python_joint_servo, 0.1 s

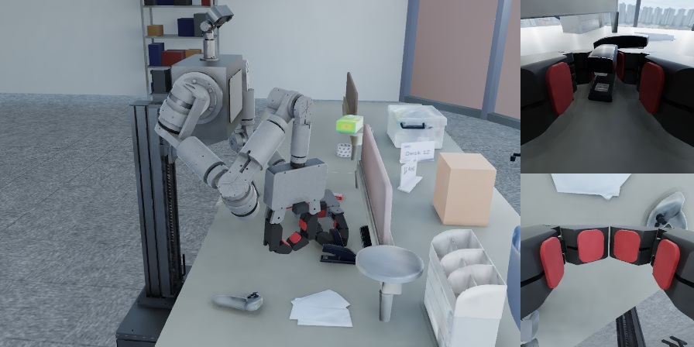R joints 153 -56 53 104 81 -127 -70, 395 -426 132, -8 9 -99, -79 -61 1, 1. L joints -91 -90 140 -61 48 -22 -43, 542 -134 28, 39 -89 -22, -92 -39 -5, 47. Torso joints 577. Base. Head -7 49. Camera 490 -1762 868, -13 93 -34, 99 13 0
right.servo_j([2.671, -0.975, 0.918, 1.808, 1.407, -2.216, -1.226])
right.gripper.move(0.001)
left.servo_j([-1.595, -1.571, 2.443, -1.063, 0.841, -0.384, -0.757])
left.gripper.move(0.047)
torso.move(0.577)
base.move(0.000, 0.000, 0.000)
head.move(-0.121, 0.861)

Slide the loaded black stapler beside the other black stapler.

right.gripper.move(0.000)
left.servo_j([-1.584, -1.544, 2.446, -1.094, 0.841, -0.386, -0.765])
left.gripper.move(0.088)
head.move(-0.121, 0.859)
